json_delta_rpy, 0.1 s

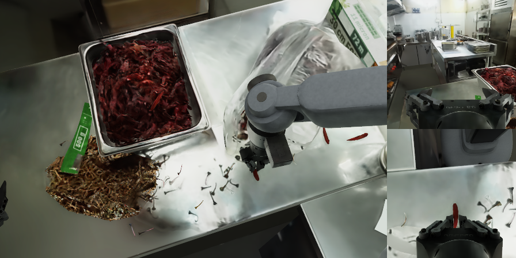R 342 -227 12, -9 1 -100, 9 100 0, 11. L 418 333 247, 92 -27 -27, -29 -96 -2, 102. Camera 96 16 928, 40 -13 -91, -31 -95 0

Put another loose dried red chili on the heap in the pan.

{"right": {"position": {"x": 0.1, "y": 0.8, "z": 6.0}, "grip": 0.09}}
